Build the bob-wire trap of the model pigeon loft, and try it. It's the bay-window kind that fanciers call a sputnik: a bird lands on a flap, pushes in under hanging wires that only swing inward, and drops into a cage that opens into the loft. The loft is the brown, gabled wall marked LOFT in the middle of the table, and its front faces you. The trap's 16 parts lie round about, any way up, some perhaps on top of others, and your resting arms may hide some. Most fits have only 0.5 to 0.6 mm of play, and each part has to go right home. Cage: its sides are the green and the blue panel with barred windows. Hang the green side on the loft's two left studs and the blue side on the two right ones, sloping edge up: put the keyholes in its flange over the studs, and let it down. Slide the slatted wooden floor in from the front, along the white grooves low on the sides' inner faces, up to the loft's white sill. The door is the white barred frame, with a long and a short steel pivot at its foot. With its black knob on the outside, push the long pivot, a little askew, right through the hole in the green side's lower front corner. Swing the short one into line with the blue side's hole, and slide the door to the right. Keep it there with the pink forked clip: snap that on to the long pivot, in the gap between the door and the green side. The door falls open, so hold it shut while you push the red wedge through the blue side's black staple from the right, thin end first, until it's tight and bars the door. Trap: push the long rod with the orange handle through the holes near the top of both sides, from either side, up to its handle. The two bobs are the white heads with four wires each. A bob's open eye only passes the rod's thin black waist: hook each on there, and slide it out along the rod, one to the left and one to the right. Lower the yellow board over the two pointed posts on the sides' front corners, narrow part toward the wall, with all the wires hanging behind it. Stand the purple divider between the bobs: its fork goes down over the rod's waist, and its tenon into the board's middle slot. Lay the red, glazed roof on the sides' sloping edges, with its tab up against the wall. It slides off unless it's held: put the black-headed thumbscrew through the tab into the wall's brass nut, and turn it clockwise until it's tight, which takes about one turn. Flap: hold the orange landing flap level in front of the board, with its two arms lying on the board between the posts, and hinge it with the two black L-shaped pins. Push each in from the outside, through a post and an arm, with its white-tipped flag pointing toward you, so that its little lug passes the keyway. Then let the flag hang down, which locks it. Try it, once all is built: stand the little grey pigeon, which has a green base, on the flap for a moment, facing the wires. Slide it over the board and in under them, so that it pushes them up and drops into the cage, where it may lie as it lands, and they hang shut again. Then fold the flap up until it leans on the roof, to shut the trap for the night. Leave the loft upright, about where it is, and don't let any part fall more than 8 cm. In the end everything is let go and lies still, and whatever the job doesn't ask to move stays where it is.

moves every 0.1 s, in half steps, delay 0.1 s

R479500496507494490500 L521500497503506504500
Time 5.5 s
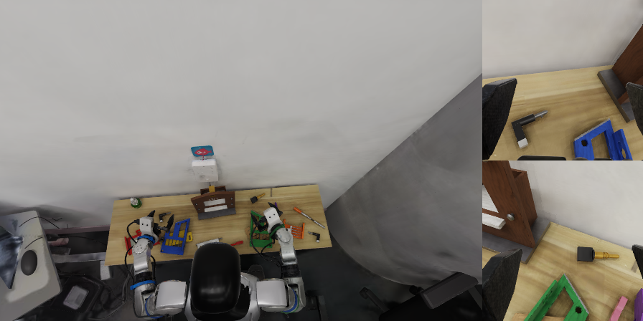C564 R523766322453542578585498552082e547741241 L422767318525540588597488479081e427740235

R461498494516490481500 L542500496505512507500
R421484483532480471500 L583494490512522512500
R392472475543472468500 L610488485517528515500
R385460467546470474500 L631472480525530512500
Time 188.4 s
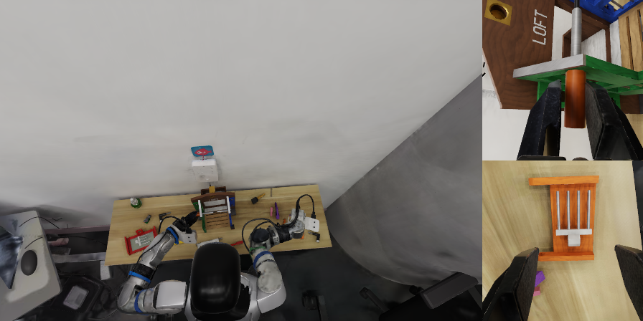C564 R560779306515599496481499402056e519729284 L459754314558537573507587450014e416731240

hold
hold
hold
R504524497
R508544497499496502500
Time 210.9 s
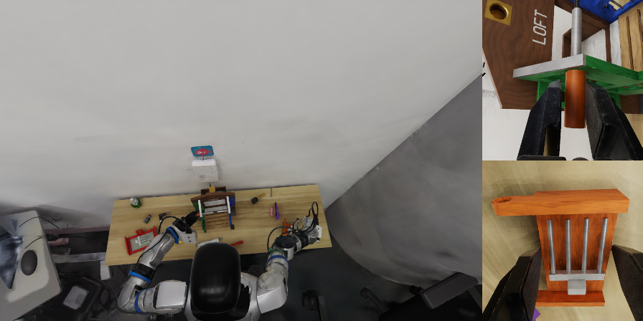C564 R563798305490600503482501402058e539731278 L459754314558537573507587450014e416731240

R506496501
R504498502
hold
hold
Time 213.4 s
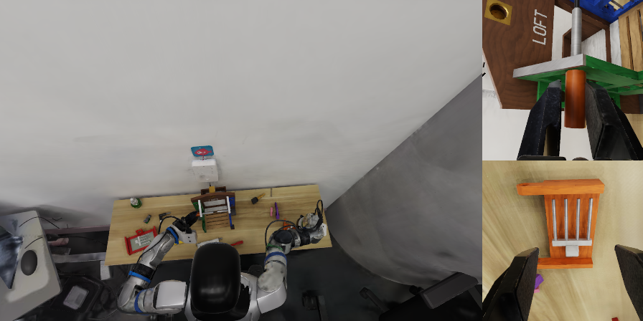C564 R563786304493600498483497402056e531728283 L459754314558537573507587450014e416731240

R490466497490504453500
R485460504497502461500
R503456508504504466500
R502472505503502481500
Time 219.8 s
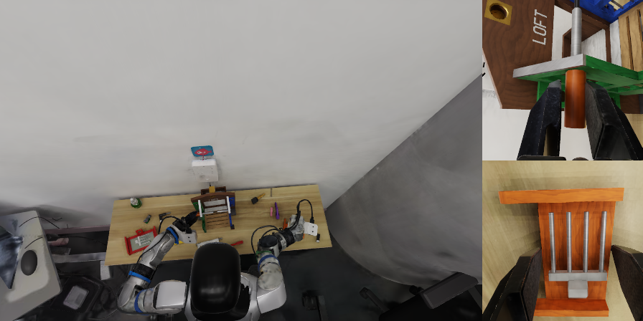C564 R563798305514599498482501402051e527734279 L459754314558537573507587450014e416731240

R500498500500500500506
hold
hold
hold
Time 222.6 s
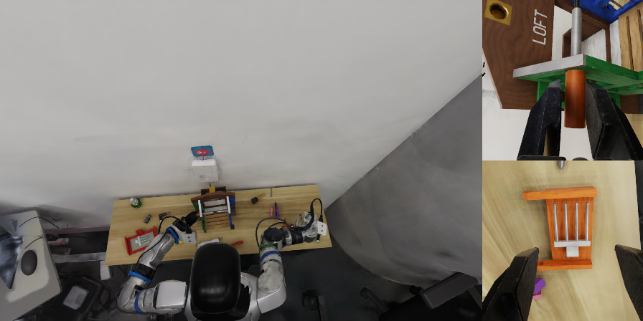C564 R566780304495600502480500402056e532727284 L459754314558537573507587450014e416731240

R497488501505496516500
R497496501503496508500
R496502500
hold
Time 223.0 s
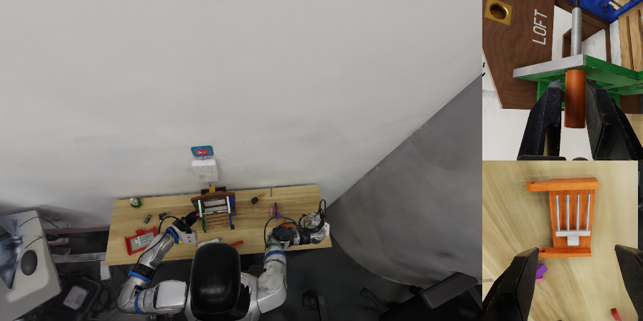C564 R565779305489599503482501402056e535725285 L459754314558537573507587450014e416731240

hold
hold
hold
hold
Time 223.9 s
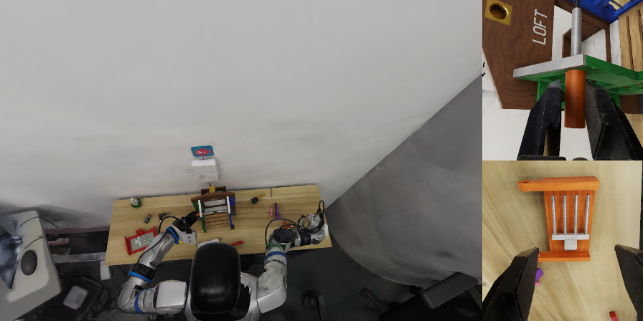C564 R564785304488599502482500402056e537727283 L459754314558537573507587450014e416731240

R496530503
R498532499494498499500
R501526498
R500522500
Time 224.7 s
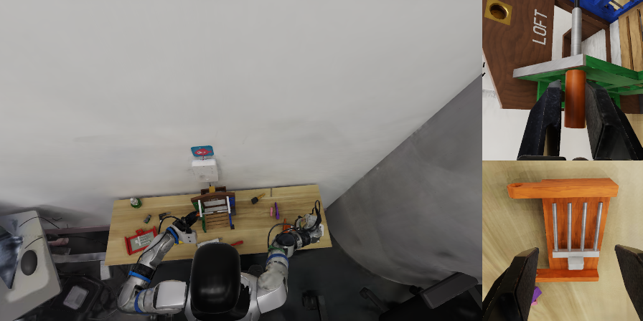C564 R563792305487599501483499401056e539729280 L459754314558537573507587450014e416731240

R502512496
R502506496
R504502496
R505502494
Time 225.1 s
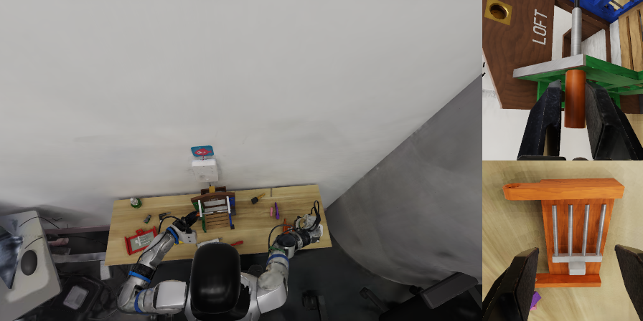C564 R563793305487599501483499401056e540730279 L459754314558537573507587450014e416731240

R504502496
R505502494
R504502496
hold
hold
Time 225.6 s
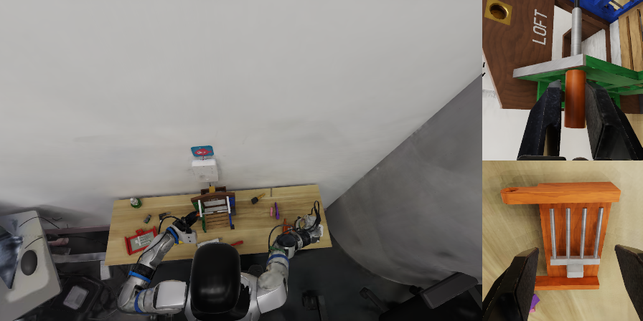C564 R563794305488599500483498401056e540730279 L459754314558537573507587450014e416731240

hold
hold
R500500500501500498500
R500500500502502496500
R500502500503502495500
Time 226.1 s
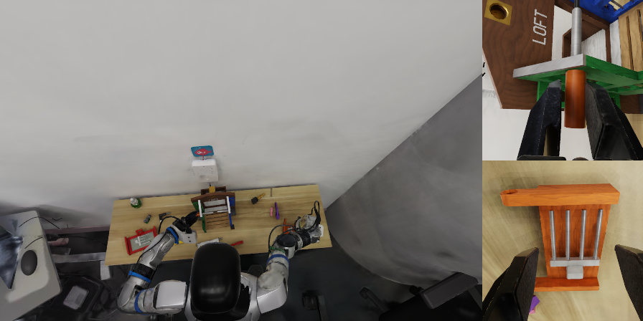C564 R564794304490599500482498402056e539730279 L459754314558537573507587450014e416731240

R496504503
R498508504
R498512504
R499514502
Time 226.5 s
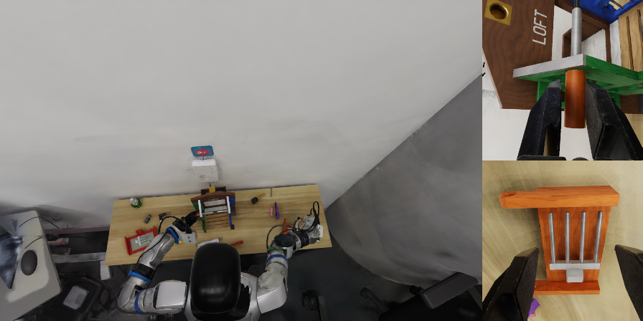C564 R563795305490600501482500402056e539731279 L459754314558537573507587450014e416731240

R500514500
R497516501
R499514502
R501508503
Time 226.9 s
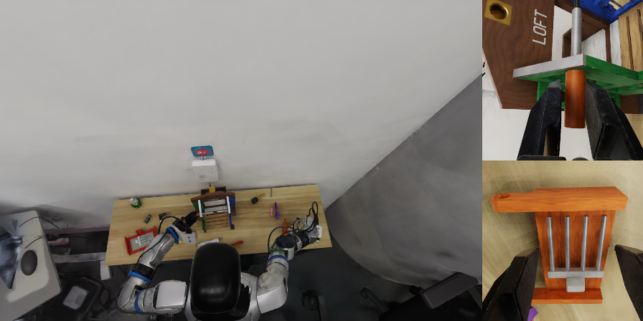C564 R563798305490600501482500402056e540731278 L459754314558537573507587450014e416731240

hold
hold
hold
hold
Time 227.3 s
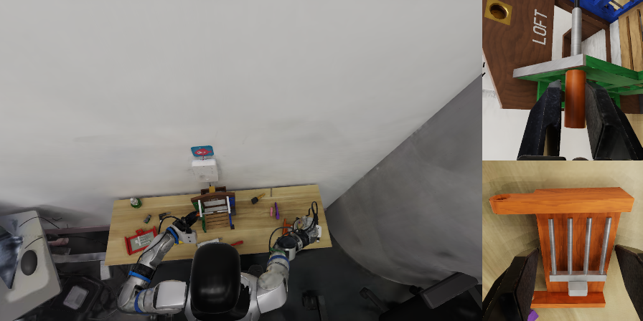C564 R563798305490600501482500402056e541731277 L459754314558537573507587450014e416731240

R501500498501502498460
R501500498501502498460
R498500499500500500460
R498500499500500500460
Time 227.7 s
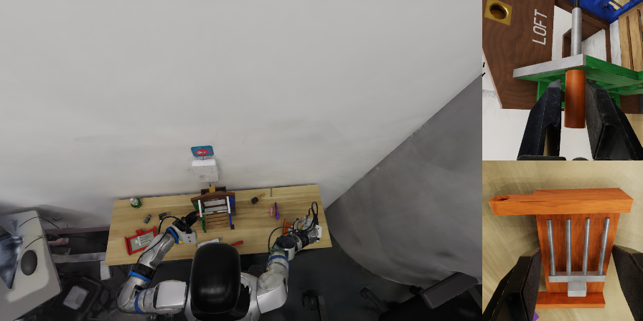C564 R563798305492600502482500402051e540731278 L459754314558537573507587450014e416731240

R497502501499500502460
hold
hold
hold
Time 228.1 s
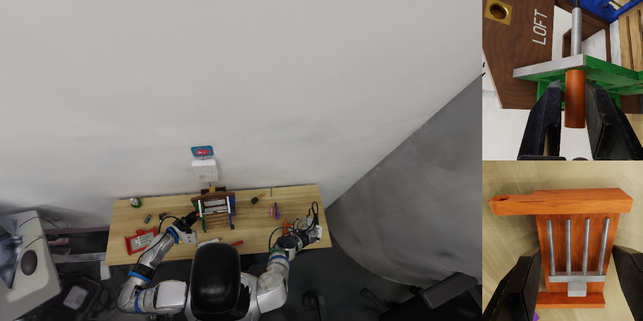C564 R563798305491600501481500402051e541731277 L459754314558537573507587450014e416731240

hold
R498498499
R498498499
R497498501502500501514
R497498501500500500506
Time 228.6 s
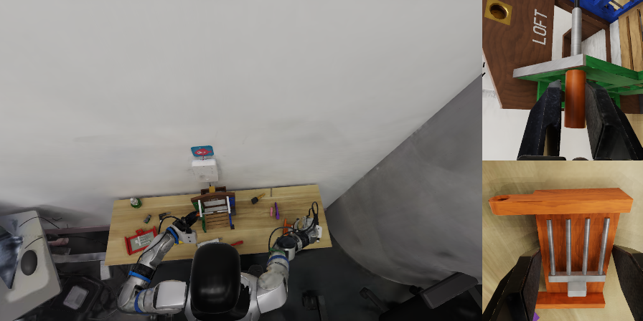C564 R563798305491600502481500402055e540731278 L459754314558537573507587450014e416731240

hold
hold
R503496504
R502496505
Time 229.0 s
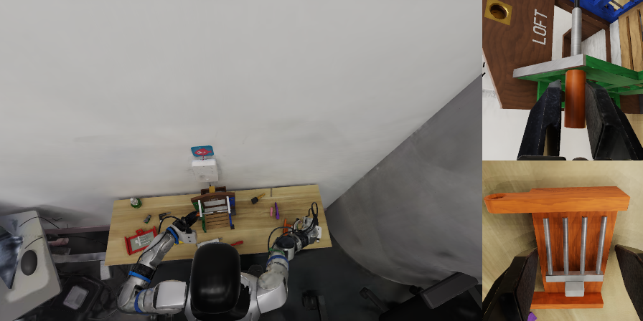C564 R563798305491600501481500402056e540731278 L459754314558537573507587450014e416731240

R501498503
R504482502
R504466500499500502500
R503456499
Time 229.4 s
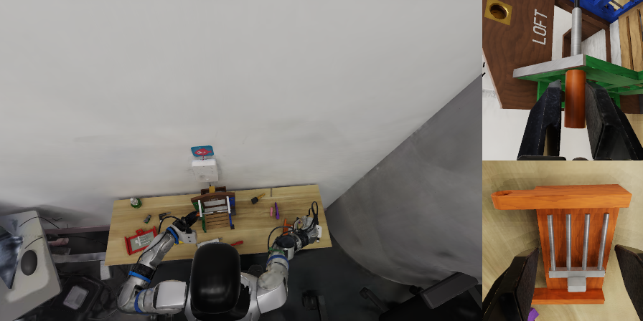C564 R564795305491600501482499402056e539730279 L459754314558537573507587450014e416731240

R504452497498498504500
R504454497
R504458500498498504500
R504474500
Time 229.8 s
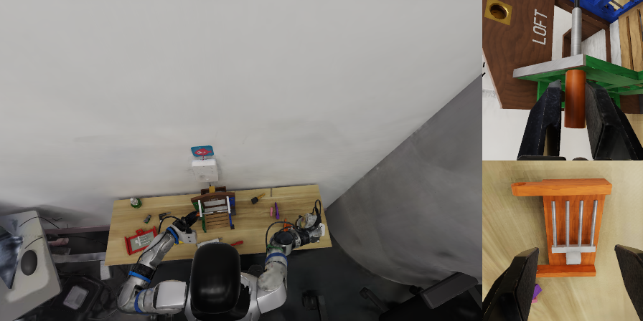C564 R564787305489599499483497402056e537728282 L459754314558537573507587450014e416731240

R500488500
hold
R500498504
R499498506
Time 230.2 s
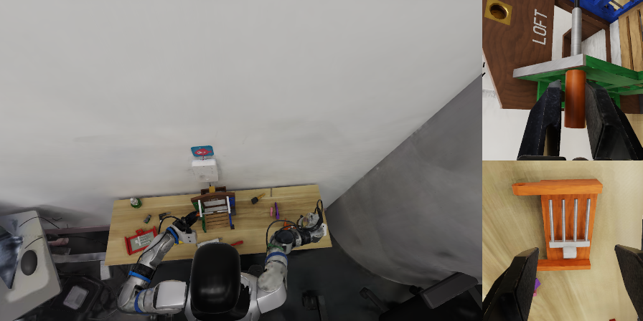C564 R564786304489599498483496402056e538727282 L459754314558537573507587450014e416731240

R499498506
R500498504
hold
hold
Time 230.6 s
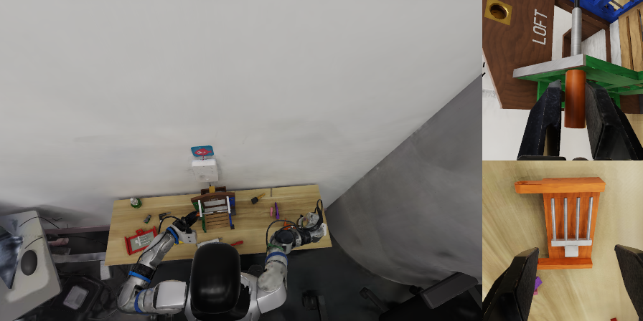C564 R564786305488599499483497402056e538727282 L459754314558537573507587450014e416731240

hold
hold
R502500492495502488500
R504498484488504479500
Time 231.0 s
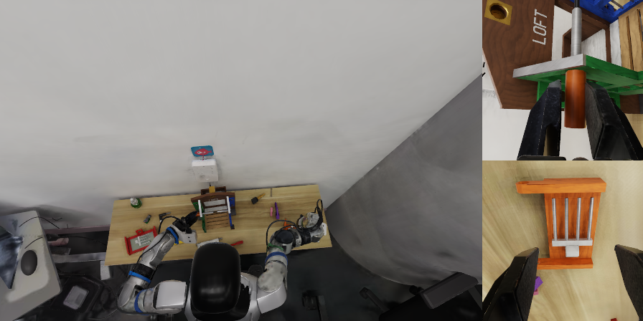C564 R563786304491600498483496402056e533728283 L459754314558537573507587450014e416731240

R492480489490504466500
R491462496494504454500
R492454503500504460500
R492458507504500470500
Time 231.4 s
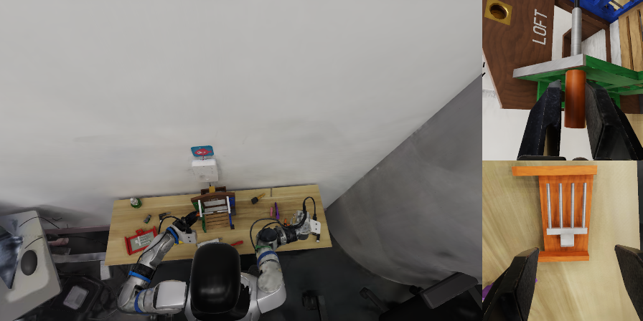C564 R559782305511599496482498402056e522729284 L459754314558537573507587450014e416731240

R503472504504502482500
R505486498501502489500
R508494497
R505498498
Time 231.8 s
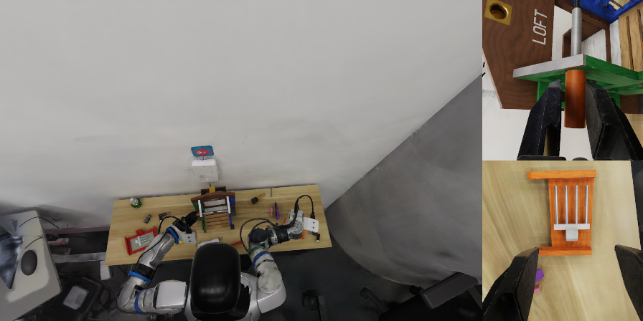C564 R559779305516599497481500402056e517728284 L459754314558537573507587450014e416731240

R504498497
hold
hold
hold
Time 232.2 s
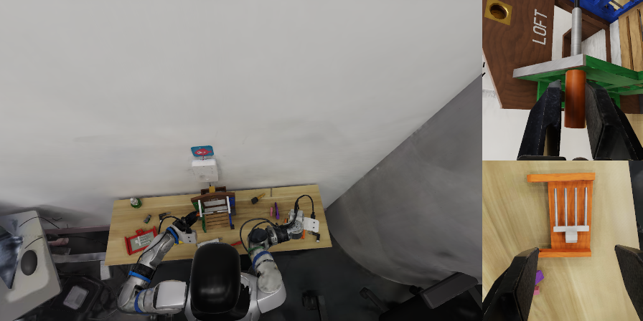C564 R560779305517599497481500402056e517728284 L459754314558537573507587450014e416731240

hold
hold
R504524502
R506544501501498503500
R507542499
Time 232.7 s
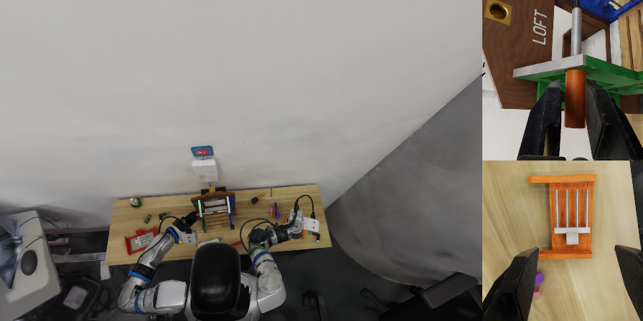C564 R560782305517599497482500402056e518729283 L459754314558537573507587450014e416731240

R508536497
R508534497
R509536496
R508530497502502501500
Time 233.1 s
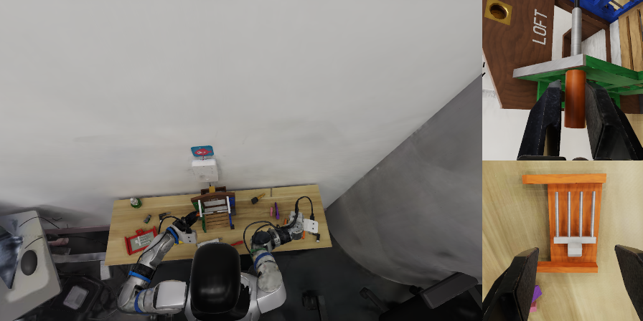C564 R561788306516599498483501402056e521731281 L459754314558537573507587450014e416731240

R508524497
R506520496
R505520494
R506520492
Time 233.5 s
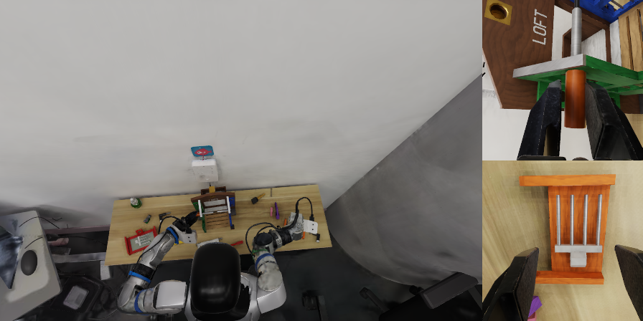C564 R561792306515599499483502402056e522733280 L459754314558537573507587450014e416731240

R508520493
R505516494
R504512493
R504506491
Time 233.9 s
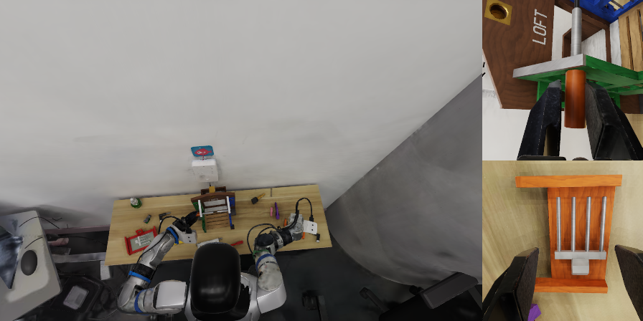C564 R562794306515599499482502402056e523733280 L459754314558537573507587450014e416731240

R504504491
R506504492
R504504491
R504504493
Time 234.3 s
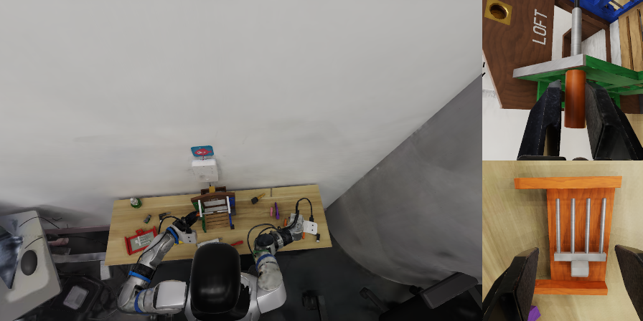C564 R562794306516599499482502402056e524733280 L459754314558537573507587450014e416731240

R503502495
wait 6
R503500499
R505502498499500502500
R504508500
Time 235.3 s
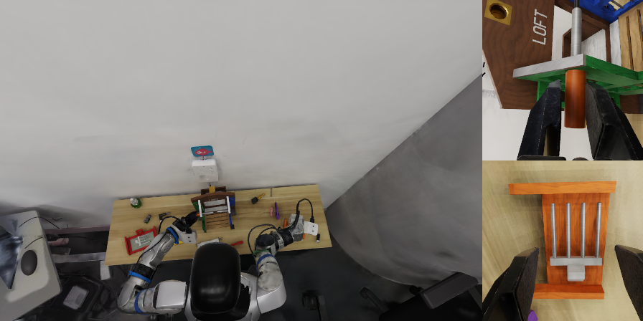C564 R563794305515599498481501402056e525734279 L459754314558537573507587450014e416731240

R499514502
R497514501
R500512500
R500514500
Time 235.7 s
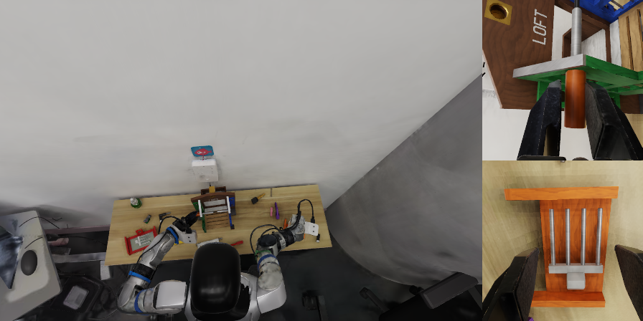C564 R563797305514599498481501402056e526734279 L459754314558537573507587450014e416731240

R501514503
R501508503
hold
hold
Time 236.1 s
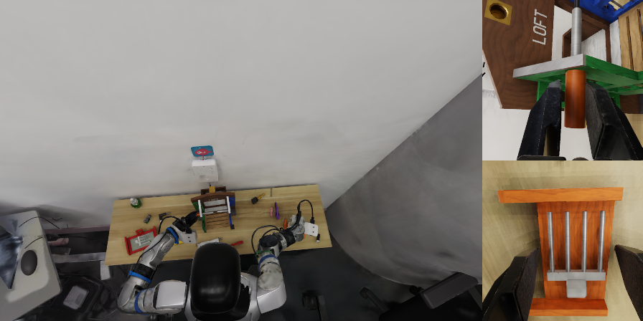C564 R563798305514599498481501402056e527734279 L459754314558537573507587450014e416731240

hold
R499500502498500499460
R500500500498500499460
R500500500498500499460
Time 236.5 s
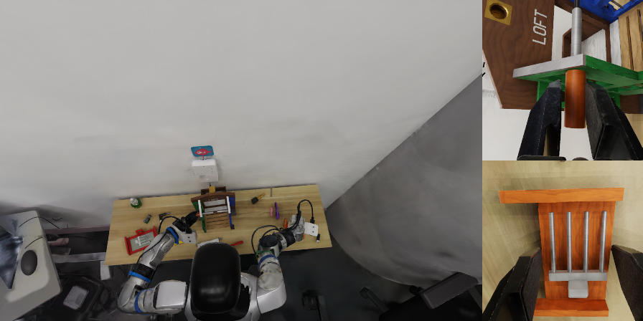C564 R563798305515599498481500402051e527734279 L459754314558537573507587450014e416731240

R500500500500500500460
R498500499500500500460
hold
hold
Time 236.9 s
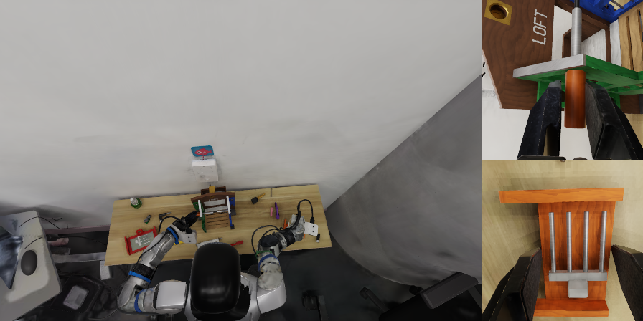C564 R563798305515599498481500402051e527734279 L459754314558537573507587450014e416731240

hold
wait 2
R499498502
R500498500500500500514
R499498502500500500506
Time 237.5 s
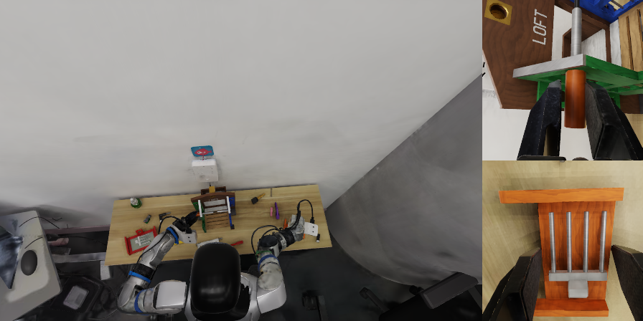C564 R563798305515599498481501402055e527734279 L459754314558537573507587450014e416731240

hold
hold
hold
hold
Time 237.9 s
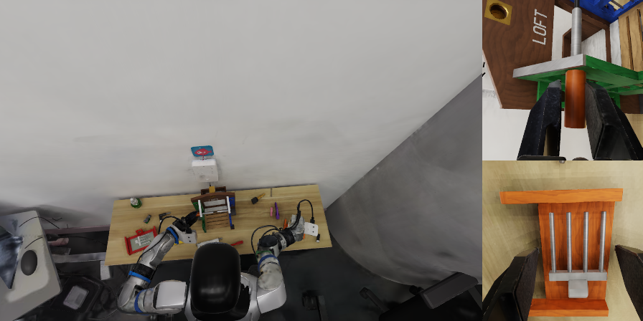C564 R563798305515599498481501402056e526734279 L459754314558537573507587450014e416731240

hold
R496484500
R493468501
R491456500
R495452497
R495454497503500499500
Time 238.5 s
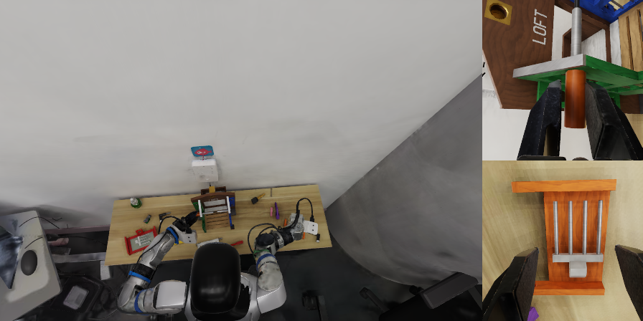C564 R562791305515599497482500402056e523732280 L459754314558537573507587450014e416731240

R496456500
R496472500
R499486502
R499496502
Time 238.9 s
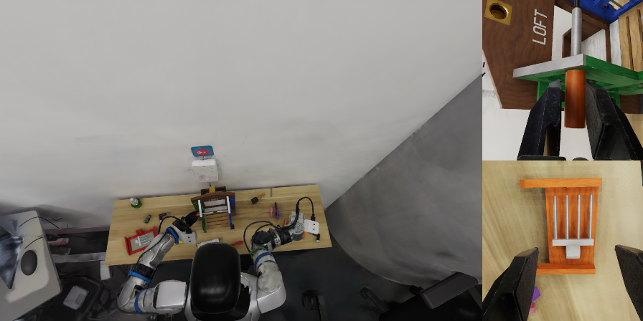C564 R561786304516599497482500402056e520731282 L459754314558537573507587450014e416731240

R497498505
R497498505
R499498506
R500498504
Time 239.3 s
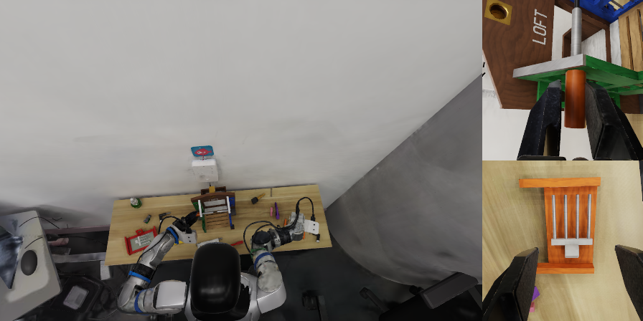C564 R561786305516599498482501402056e520731282 L459754314558537573507587450014e416731240

hold
hold
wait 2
R506496496500502509500
R510494494497502519500
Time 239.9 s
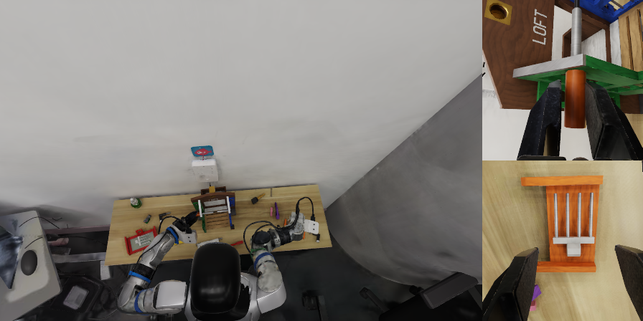C564 R562785305514599498481501402056e524730283 L459754314558537573507587450014e416731240

R513484493500502531500
R508478493503498539500
R506476496507496535500
R502478501510494529500
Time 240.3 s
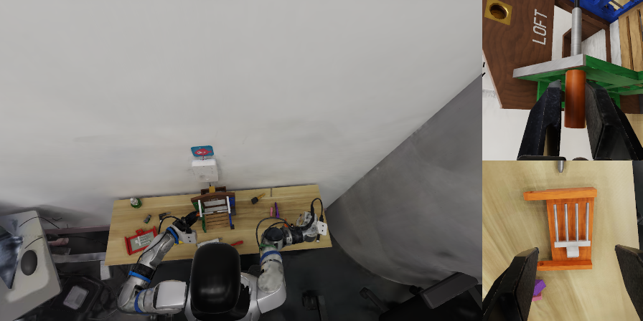C564 R566780304495600501480500402056e532726285 L459754314558537573507587450014e416731240

R495488502507496517500
R489496504504496509500
R490504502
R495504502
